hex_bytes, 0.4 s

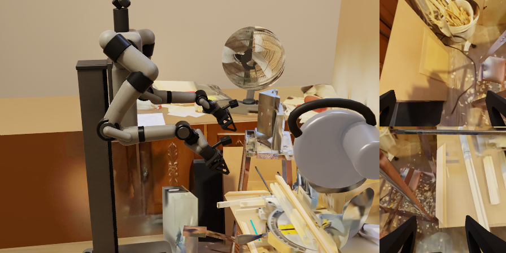R 145 773 1612, 70 71 7, 11 -1 -99, 49. L 223 778 2152, 69 68 23, 13 20 -97, 89. Base. Camera 894, 0 34 94, 100 0 0

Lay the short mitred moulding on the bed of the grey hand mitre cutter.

6F28119E18027D9814736800800800800800800020804800800
